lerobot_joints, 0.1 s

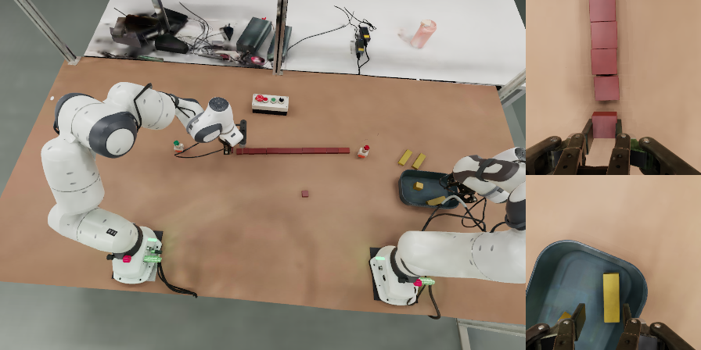R joints -8 -8 -34 -159 -8 152 36, 298 -764 96, 0 0 -100, -93 -36 0, 48. L joints -17 29 -18 -124 20 150 36, 464 203 23, 0 -1 -100, -100 -8 0, 28. Camera -141 14 1178, 39 1 -92, 8 -100 2
{"right_j1.pos": -7.6, "right_j2.pos": -8.1, "right_j3.pos": -33.7, "right_j4.pos": -159.2, "right_j5.pos": -8.2, "right_j6.pos": 151.7, "right_j7.pos": 36.4, "right_grip.pos": 54, "left_j1.pos": -16.5, "left_j2.pos": 28.6, "left_j3.pos": -18.3, "left_j4.pos": -124.1, "left_j5.pos": 20.1, "left_j6.pos": 149.5, "left_j7.pos": 36.5, "left_grip.pos": 32}

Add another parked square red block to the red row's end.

{"right_j1.pos": -7.6, "right_j2.pos": -8.1, "right_j3.pos": -33.7, "right_j4.pos": -159.2, "right_j5.pos": -8.2, "right_j6.pos": 151.7, "right_j7.pos": 36.4, "right_grip.pos": 54, "left_j1.pos": -18.4, "left_j2.pos": 30.1, "left_j3.pos": -17.7, "left_j4.pos": -122.5, "left_j5.pos": 20.4, "left_j6.pos": 148.9, "left_j7.pos": 33.8, "left_grip.pos": 0}
